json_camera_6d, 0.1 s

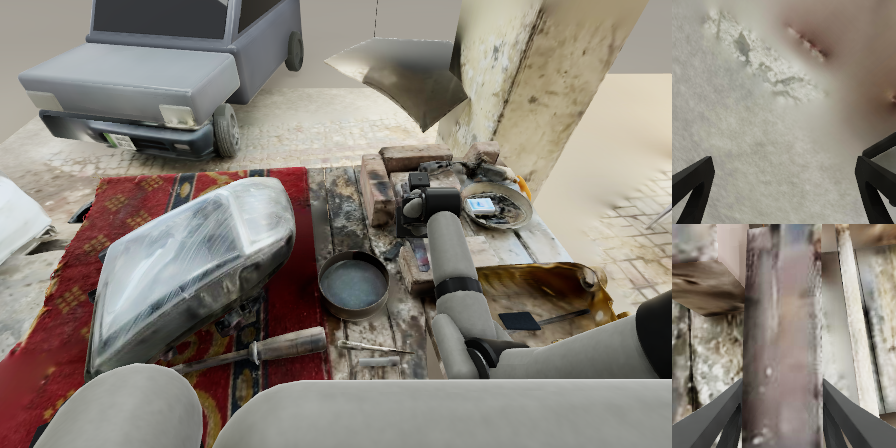R 183 8 808, 1 16 99, 100 0 -1, 46. L -478 578 511, -33 79 52, 71 -16 69, 89. Base. Camera 666, -1 -69 -72
{"right": {"position": [0.183, 0.008, 0.808], "rotation": [0.006, -0.987, 0.159, 1.000, 0.004, -0.010], "gripper": 0.046}, "left": {"position": [-0.478, 0.578, 0.511], "rotation": [-0.628, -0.591, 0.506, 0.706, -0.161, 0.689], "gripper": 0.089}, "base": [0.000, 0.000, 0.000]}

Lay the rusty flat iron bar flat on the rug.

{"right": {"position": [0.183, -0.009, 0.791], "rotation": [0.006, -0.987, 0.159, 1.000, 0.004, -0.010], "gripper": 0.000}, "left": {"position": [-0.478, 0.578, 0.511], "rotation": [-0.628, -0.592, 0.506, 0.707, -0.162, 0.688], "gripper": 0.089}, "base": [0.000, 0.000, 0.000]}
